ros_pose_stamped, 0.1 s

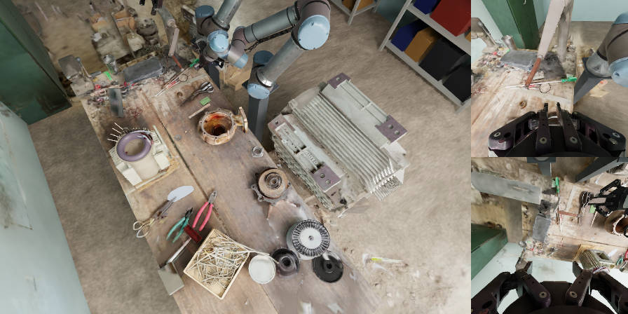R 374 -183 444, 52 -2 -85, 0 100 -3, 87. L 262 15 153, 9 -53 -84, -100 -6 -7, 21. Camera 883 993 1314, -31 -33 -89, -74 67 1
right_pose: {position: {x: 0.3745, y: -0.1825, z: 0.4440}, orientation: {x: -0.003, y: 0.963, z: -0.014, w: 0.271}}
right_gripper: {position: 0.0869}
left_pose: {position: {x: 0.2620, y: 0.0152, z: 0.1534}, orientation: {x: 0.691, y: -0.667, z: 0.226, w: 0.166}}
left_gripper: {position: 0.0213}

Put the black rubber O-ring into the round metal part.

right_gripper: {position: 0.0876}
left_pose: {position: {x: 0.2584, y: -0.0019, z: 0.1369}, orientation: {x: 0.708, y: -0.643, z: 0.230, w: 0.180}}
left_gripper: {position: 0.0169}
